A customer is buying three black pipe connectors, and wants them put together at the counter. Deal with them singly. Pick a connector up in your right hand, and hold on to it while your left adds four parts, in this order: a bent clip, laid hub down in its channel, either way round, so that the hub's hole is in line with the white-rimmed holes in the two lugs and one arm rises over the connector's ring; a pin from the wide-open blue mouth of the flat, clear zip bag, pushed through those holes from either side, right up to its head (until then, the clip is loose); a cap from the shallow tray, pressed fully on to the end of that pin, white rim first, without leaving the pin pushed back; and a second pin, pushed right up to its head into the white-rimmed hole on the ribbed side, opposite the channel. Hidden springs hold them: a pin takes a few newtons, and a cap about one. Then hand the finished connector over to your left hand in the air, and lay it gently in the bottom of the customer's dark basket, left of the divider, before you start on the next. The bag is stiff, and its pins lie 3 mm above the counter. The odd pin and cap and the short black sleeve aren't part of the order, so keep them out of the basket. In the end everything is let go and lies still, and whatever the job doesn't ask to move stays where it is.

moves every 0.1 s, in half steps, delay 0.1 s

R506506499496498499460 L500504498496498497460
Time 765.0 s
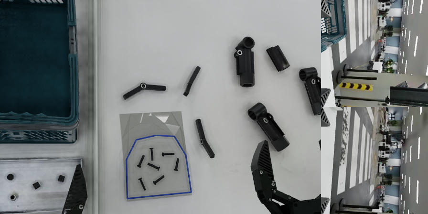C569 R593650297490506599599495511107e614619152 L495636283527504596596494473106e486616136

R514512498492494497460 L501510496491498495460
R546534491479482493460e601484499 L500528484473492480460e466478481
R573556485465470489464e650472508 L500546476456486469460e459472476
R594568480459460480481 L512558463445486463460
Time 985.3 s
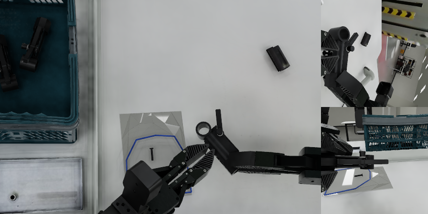C569 R578680284408539508539592497030e649609220 L569682289576520561564468430011e474625191

L495502495
L491506491
L488512488
L492522487
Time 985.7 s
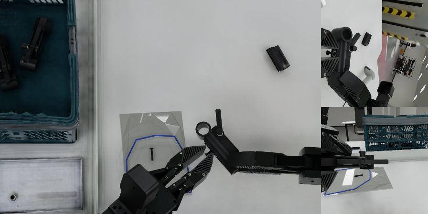C569 R578680284408539508539592497030e649609220 L568683288577520561564468430014e474625190

L498532486
L502524488
L503514492
L502504500500500498487
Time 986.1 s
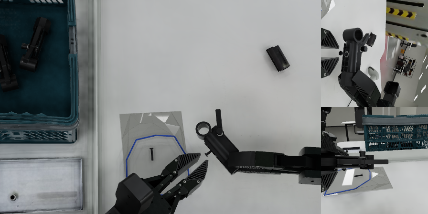C569 R578680285408539508539592497030e649609220 L567688286576520561564469430014e476626189

L506500503500500498487
L509496509500500500491
L512492514
L514490516
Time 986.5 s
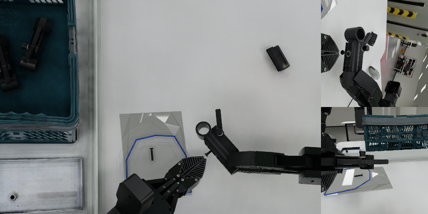C569 R578680285408539508539592497030e649609220 L568688286577520561564468430000e477626189

L516490517
L516490517
L516488517
L510490512
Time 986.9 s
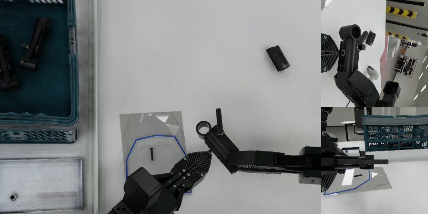C569 R578680285408539508539592497030e649609220 L571687288577520561564468430000e478626191

L507492509
L505494507
L505494507
L503492507
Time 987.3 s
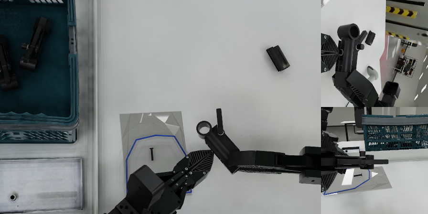C569 R578680285408539508539592497030e649609220 L572687288577521561564468430000e479626191

L503492507
L503492507
L503492507
L503492507
L503492507
L498496502
L491498495
R502498500502496498490 L476504482
R510498501507492497490 L464510472
R529490506519476493490 L467500475497504510540
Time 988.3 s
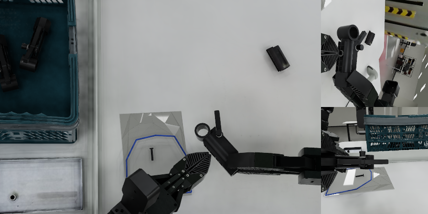C569 R577680284408539506539592498030e649608221 L569687286577520561564469430000e476626190

R545486511530460488490 L477482480493508517540
R554480516541448486490 L485452490494514523540
R559478513545442484490 L488444488492518529522
R563480509545438482490 L487436492493520531510
